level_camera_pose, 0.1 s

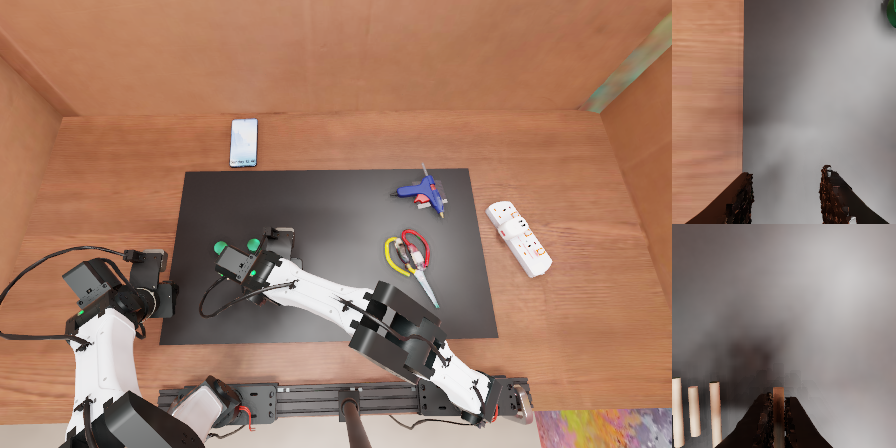R -111 815 204, 5 92 38, 100 -5 -2, 4. L -357 770 141, -3 92 39, 100 1 3, 30. Camera 853, 1 93 36, 100 -1 0
R472704301505592538600495498004 L411693285497592539600501503030

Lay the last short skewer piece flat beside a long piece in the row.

R467706300501591541600498501000 L410691287500592540600500502030
